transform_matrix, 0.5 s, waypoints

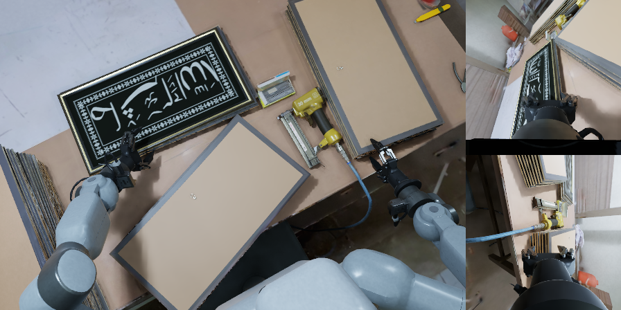R 260 -512 78, 83 -11 -55, 55 -8 83, 80. L 617 93 91, 49 -61 -63, -76 5 -64, 89. Camera 178 29 1363, 21 -11 -97, -47 -88 0
right matrix: 0.132 0.547 0.826 0.260 0.991 -0.077 -0.108 -0.512 0.005 0.833 -0.553 0.078; gripper: 0.080
left matrix: -0.420 -0.763 0.492 0.617 -0.794 0.046 -0.606 0.093 0.440 -0.645 -0.625 0.091; gripper: 0.089

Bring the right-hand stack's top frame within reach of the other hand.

right matrix: 0.125 0.563 0.817 0.261 0.992 -0.069 -0.104 -0.513 -0.002 0.823 -0.568 0.057
left matrix: -0.417 -0.765 0.490 0.585 -0.796 0.047 -0.603 0.094 0.438 -0.642 -0.629 0.158
